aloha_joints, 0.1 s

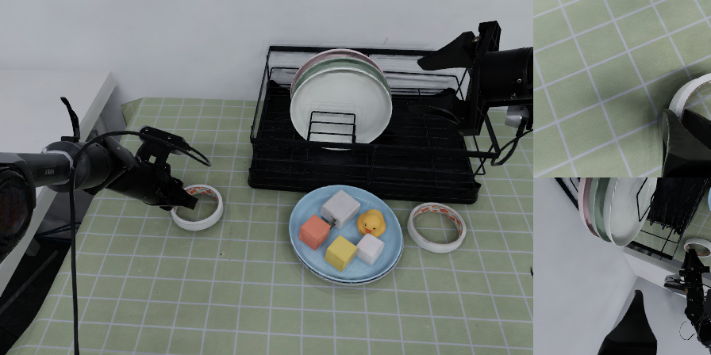R joints -3 110 -83 70 53 51, 484 -166 263, 53 71 -46, -83 31 -47, 59. L joints -2 131 -82 -40 22 56, 506 212 22, 42 -25 -87, -49 -87 1, 11. Camera 21 35 615, 66 2 -75, -1 -100 -4
[-0.035, 2.279, -1.426, -0.696, 0.377, 0.969, 0.11, -0.052, 1.915, -1.450, 1.230, 0.927, 0.894, 0.59]

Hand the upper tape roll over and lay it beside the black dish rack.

[-0.030, 2.292, -1.427, -0.730, 0.343, 1.014, 0.00, -0.052, 1.915, -1.450, 1.229, 0.927, 0.894, 0.60]
